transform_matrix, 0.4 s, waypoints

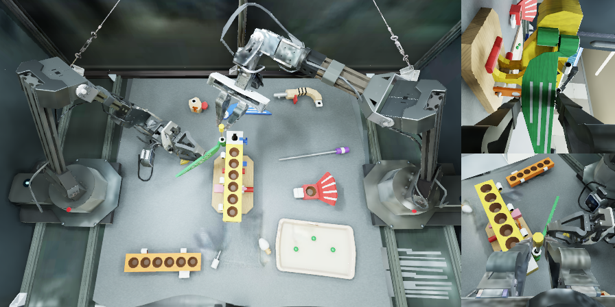R 137 53 209, -60 37 -71, 51 86 2, 13. L 93 118 96, -58 -82 -1, 6 -6 100, 37. Camera -146 29 828, 32 1 -95, 1 -100 0
right matrix: -0.617 0.507 -0.602 0.137 0.344 0.862 0.373 0.053 0.707 0.023 -0.706 0.209; gripper: 0.013
left matrix: 0.813 0.064 -0.579 0.093 -0.576 -0.056 -0.816 0.118 -0.085 0.996 -0.009 0.096; gripper: 0.037

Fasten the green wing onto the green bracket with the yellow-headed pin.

right matrix: -0.620 0.501 -0.604 0.136 0.345 0.865 0.365 0.052 0.705 0.018 -0.709 0.204; gripper: 0.000
left matrix: 0.816 0.059 -0.575 0.097 -0.573 -0.051 -0.818 0.115 -0.078 0.997 -0.008 0.093; gripper: 0.000
